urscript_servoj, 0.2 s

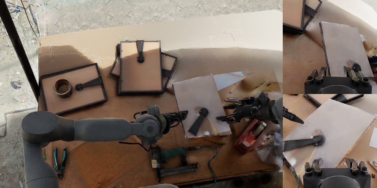R joints 50 -10 -91 92 44 -32 -63, 397 -445 102, 28 47 -83, 69 -71 -17, 66. L joints 157 82 -103 -98 -149 -12 -39, 422 -270 115, 37 -62 -69, -18 -78 60, 44. Camera 103 -37 1207, 37 -6 -93, -15 -99 0
servoj([0.8716, -0.1743, -1.5930, 1.6117, 0.7602, -0.5542, -1.0950]) # right
rq_move(67) # right
servoj([2.7395, 1.4372, -1.8019, -1.7067, -2.5952, -0.2045, -0.6851]) # left
rq_move(130) # left

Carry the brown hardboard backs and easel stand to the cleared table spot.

servoj([0.8769, -0.1656, -1.5954, 1.6342, 0.7884, -0.5426, -1.1147]) # right
rq_move(78) # right
servoj([2.7387, 1.4460, -1.8166, -1.7190, -2.5908, -0.2050, -0.6663]) # left
rq_move(140) # left
